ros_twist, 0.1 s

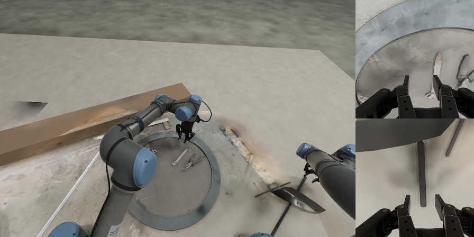R 360 -821 58, 0 0 -100, 73 68 0, 42. L 564 -62 81, -26 18 -95, -58 -82 0, 41. Camera -44 -27 977, 66 0 -75, 4 -100 3

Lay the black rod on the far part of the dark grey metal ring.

right_twist: {linear: {x: -0.001, y: -0.002, z: -0.072}, angular: {x: 0.00, y: 0.00, z: 0.00}}
right_gripper: {position: 0.043}
left_twist: {linear: {x: 0.000, y: 0.000, z: 0.000}, angular: {x: 0.00, y: 0.00, z: 0.00}}
left_gripper: {position: 0.041}
